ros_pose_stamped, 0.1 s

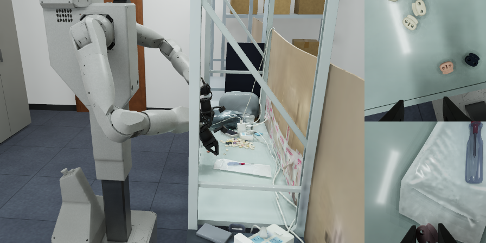R 550 -89 65, 48 12 -87, 26 -97 1, 18. L 508 198 99, 19 -5 -98, -25 -97 0, 33. Base. Camera 541 -1618 782, -10 93 -34, 99 10 0
right_pose: {position: {x: 0.5497, y: -0.0894, z: 0.0650}, orientation: {x: -0.958, y: -0.127, z: -0.256, w: 0.031}}
right_gripper: {position: 0.0182}
left_pose: {position: {x: 0.5077, y: 0.1977, z: 0.0990}, orientation: {x: 0.987, y: -0.126, z: 0.097, w: 0.014}}
left_gripper: {position: 0.0327}
base: {forward: 0.0000, left: 0.0000, turn_left: 0.000}

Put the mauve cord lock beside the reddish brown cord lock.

right_pose: {position: {x: 0.5348, y: -0.0575, z: 0.0634}, orientation: {x: -0.956, y: -0.149, z: -0.250, w: 0.044}}
right_gripper: {position: 0.0110}
left_gripper: {position: 0.0330}
